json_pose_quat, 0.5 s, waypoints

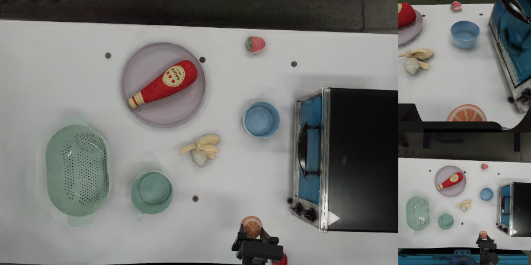R 268 -142 134, 77 -12 -63, -13 -99 3, 48. Camera 516 27 1046, 2 -2 -100, 2 -100 2
{"arm": {"position": [0.268, -0.142, 0.134], "rotation": [0.040, 0.901, -0.051, 0.428], "gripper": 0.048}}

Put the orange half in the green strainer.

{"arm": {"position": [0.319, 0.046, 0.150], "rotation": [0.009, 0.923, -0.024, 0.385], "gripper": 0.003}}
